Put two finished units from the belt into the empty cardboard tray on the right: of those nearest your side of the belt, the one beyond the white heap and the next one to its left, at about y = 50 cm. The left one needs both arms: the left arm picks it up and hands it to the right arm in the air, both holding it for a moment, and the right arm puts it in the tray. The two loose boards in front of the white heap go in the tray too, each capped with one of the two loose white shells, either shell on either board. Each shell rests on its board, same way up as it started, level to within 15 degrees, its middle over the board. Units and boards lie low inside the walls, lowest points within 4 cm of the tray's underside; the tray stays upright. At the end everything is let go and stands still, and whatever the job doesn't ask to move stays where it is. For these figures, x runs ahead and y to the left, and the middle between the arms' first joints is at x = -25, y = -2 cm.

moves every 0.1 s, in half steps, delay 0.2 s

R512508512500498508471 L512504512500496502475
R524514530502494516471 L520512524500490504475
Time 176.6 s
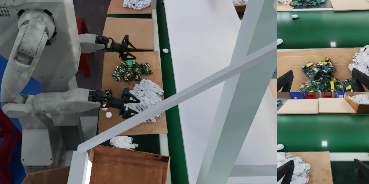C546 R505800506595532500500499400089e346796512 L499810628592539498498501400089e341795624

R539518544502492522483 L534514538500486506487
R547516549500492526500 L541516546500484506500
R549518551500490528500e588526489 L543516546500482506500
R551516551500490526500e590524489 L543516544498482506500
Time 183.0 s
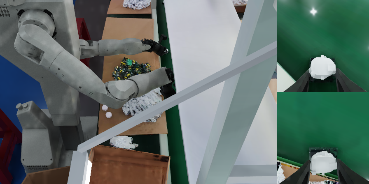C546 R548845560512599504539499408039e474753482 L550844680561562550563500423039e412802625

R520498500e516480510 L500458502
R506484500e516472496 L500486498
R506470500 L498502496
R508466500 L498504496e496500510
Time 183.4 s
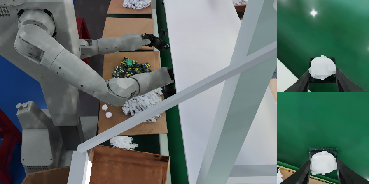C546 R551844560511599504539499408039e475752483 L550834680562561550563499423039e412802625

R502474502 L498506498e496500512
R502480494
R502482492 L498500506
R500484496e508480490
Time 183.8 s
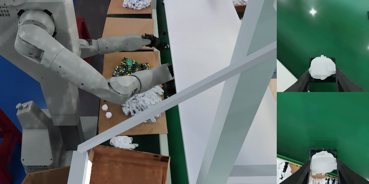C546 R551840561512599505539500408039e477749483 L551834679562561549563499423039e412802626

R500482498e508478492
R506478498
R506484496
R502494496
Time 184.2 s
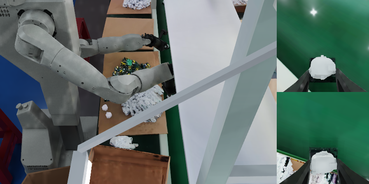C546 R551837561512599504539500408039e478746481 L550834680561561550564499423039e412802626

R498500496
hold
hold
hold
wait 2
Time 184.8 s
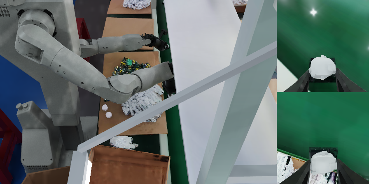C546 R551835561512599505539499408039e478745481 L551834680561561550563499423039e412802626

hold
R496496482500496500500 L496482480500508500500
R490494464500494500500 L492464460500514500500
R491492446498494498500 L491452446500518500500
R493492438498494498500 L489454446500520500500
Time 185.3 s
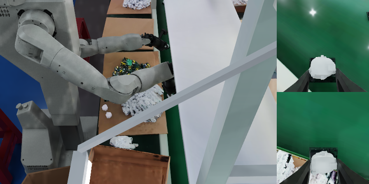C546 R550835560511599506540501409039e477745479 L550831678563561548561499421039e410802627

R493490446500494500500 L489458452500518500500
R489490446500492500500 L487458456500518500500
R487488444498490498500 L487456450500520500500e474502530
R491490450498494500500 L490462458500516500500e480500534
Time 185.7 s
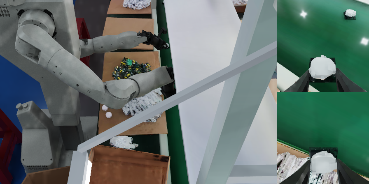C546 R548834549512599506545500410039e474742469 L549822667569561539550499414039e405803628

R491492444498494500500 L490470464502514500500
R487488438500490498500 L488472464502514500500
R481486430500490500500 L487478448502520500500
R485486416498492500500 L487482438500522502500e480498540
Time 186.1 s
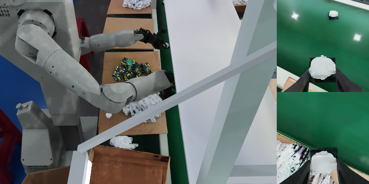C546 R545832540511599507550500413039e471739460 L547815657573561531540499408039e401803633

R489482420498490498500 L485490444500522502500e479494550
R491480424498488498500 L487492454502520500500
R489480428500486498500 L487496454502520500500
R489480428500486498500 L487500442502522500500e487492546
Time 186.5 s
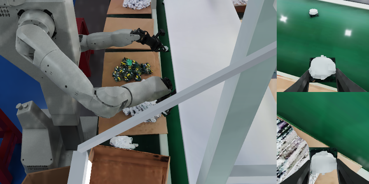C546 R540830525510599507557500418039e466732449 L545811644577561519525498403039e397803639

R487480424498486498500 L487502436500524500500e491488554
R489482424498484498500 L487500448502522500500
R489480428500482498500e455490453 L489496456504520500500
R491478428500482498500e451498453 L491496446502520500500
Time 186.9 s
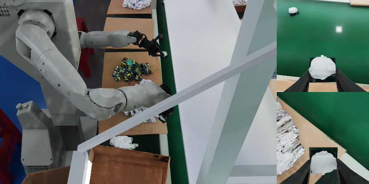C546 R536828511509599508566500425039e460725440 L542812630579561506509498400039e395802647

R483486424500484498500 L489498438500522500500e507484548
R471500420498482502500 L489498442500522500500e511480556
R481488424498482500500e452490461 L493492452502522498500
R497472428498482496500e450498465 L498486458502520496500
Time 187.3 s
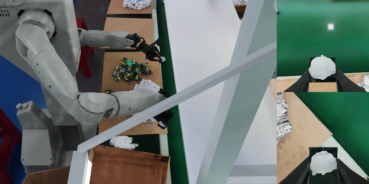C546 R533825497508599510576500435039e452722432 L538813617578562493493498400039e394800653

R491480430500484498500 L495490446502520498500
R473498424500484502500 L491496438500522500500e528480540
R475496424500482500500 L493494440500522500500e531478544
R485486426498482498500e448506471 L497488452502522498500
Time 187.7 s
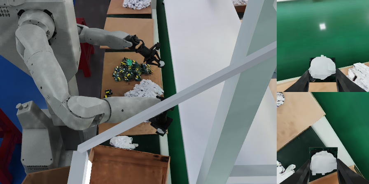C546 R530821484507599511584500446039e444720425 L536813606576562482478499402039e397797660

R495480426498484496500e446514473 L503484456502518496500
R483492422500482498500e446514475 L497490444500520496500
R461516418498484506500 L491496436500522498500e538480526
R461518412498488506500 L491496440500522500500e544476530
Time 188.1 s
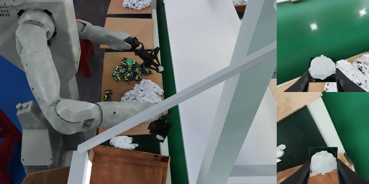C546 R529816472509599513591497459039e436719420 L534812594573562471464499407039e403793666

R481502422498486500500 L501488454502522498500
R489492426498486498500e456512486 L506484458502520496500
R487494426500486498500e456518488 L499490446502520496500
R475506420500484500500e454516485 L493496438500522498500
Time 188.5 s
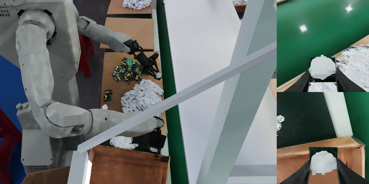C546 R522819456504599512595500469039e427718416 L531812581567562459449499414039e409790670

R453530405498482506500e456512488 L493496438500522500500e546482507
R453538399496486506500 L499492442500520500500e552480507
R469544426498490502500 L503484446500520496500
R483550446498490500500 L505486448500520496500
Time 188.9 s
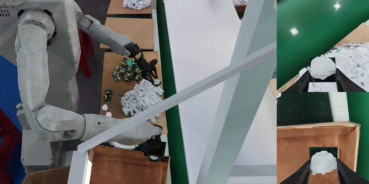C546 R519819443504599514598499480039e421720414 L527814567559562449435498424039e416788670

R494554470498492500500 L499492448500518498500
R498554490 L497494452500516500500
R496550500 L499492456498514498500e538486494
R496530502e504524508 L504492474500508498500e530484502
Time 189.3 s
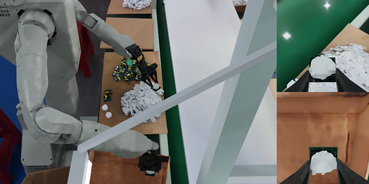C546 R516828431504599512599498485039e419722414 L526813558552562441426499433039e424785670

R500524500e502524506 L506490484500506498500
R496530498 L508490488500506498500
R488538500 L502496484500506500500
R494528504 L498498482500506500500
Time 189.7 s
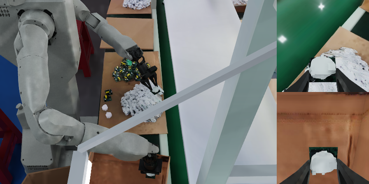C546 R516833431504599513599498485039e420725415 L526812552548561438421499438039e429784669

R502518504 L498498484e522488502
R504516502 L498496482500504498500e524486504
R502518502 L504490486500506498500
R500518502 L510490492
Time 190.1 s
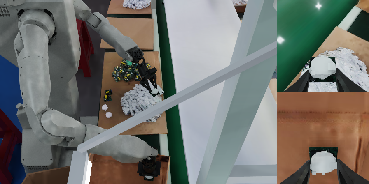C546 R515838431503599512599499485039e421727416 L524813549545562436419499441039e432782669

R498514504500498502519 L508494496
R500508502500498502519 L502498498
R502504502500498500513
hold
